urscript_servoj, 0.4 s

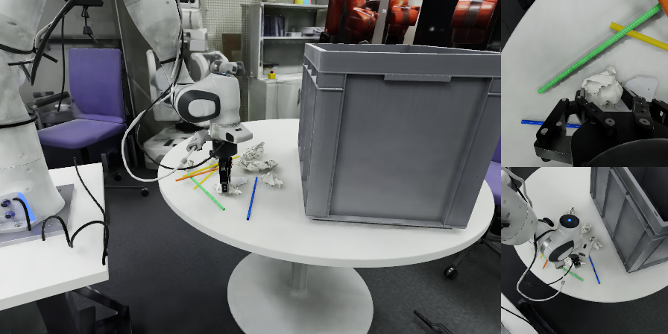R joints 0 28 -2 -133 2 161 22, 509 -20 15, 0 0 -100, 44 90 0, 64. Camera 223 -810 458, 39 83 -41, 91 -42 0
servoj([-0.0053, 0.4864, -0.0350, -2.3201, 0.0371, 2.8081, 0.3859])
rq_move(66)

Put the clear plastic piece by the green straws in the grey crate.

servoj([-0.0004, 0.3951, -0.0413, -2.3437, 0.0302, 2.7402, 0.3908])
rq_move(183)
